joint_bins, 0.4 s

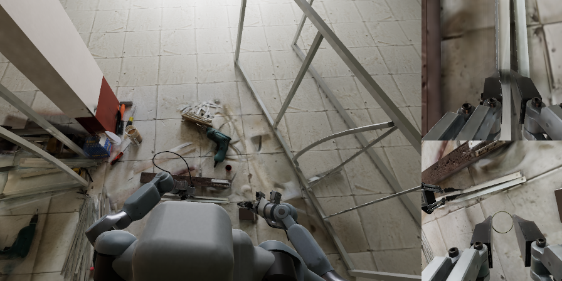R joints -92 38 21 113 100 -41 17, 268 -181 179, 25 56 -79, -18 -78 -61, 23. L joints 50 -59 16 -75 19 12 54, 336 81 16, -2 -45 -89, -100 3 0, 11. Camera 22 -42 1428, 44 3 -90, 5 -100 0

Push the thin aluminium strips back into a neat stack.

128 128 128 128 128 128 128 52 128 127 128 131 128 126 127 0
